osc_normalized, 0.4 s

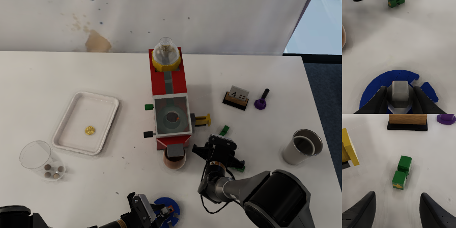R 353 -186 44, 82 -24 -53, -31 -95 -4, 45. L 130 -1 53, 42 -73 -54, -86 -50 0, 26. Camera -5 -18 854, 50 0 -86, 2 -100 1

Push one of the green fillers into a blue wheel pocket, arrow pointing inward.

[-0.003, 0.016, -0.011, -0.014, -0.007, -0.010, 0.11, 0.000, 0.000, 0.000, 0.000, 0.000, 0.000, 0.69]
